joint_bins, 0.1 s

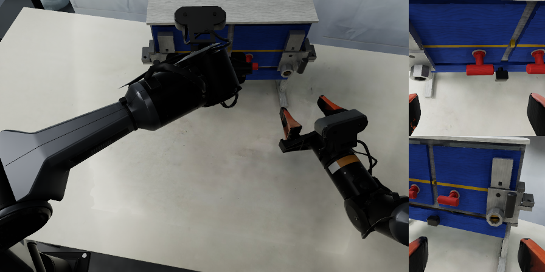R joints 9 92 -23 -15 -55 7, 370 -156 194, 89 43 -14, 44 -90 -1, 82. L joints -53 106 -98 39 69 -68, 404 50 244, 68 9 -73, 15 -99 2, 91. Camera 6 -3 704, 47 6 -88, 14 -99 1

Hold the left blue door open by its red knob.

126 121 134 125 128 129 253 139 119 139 128 118 129 255
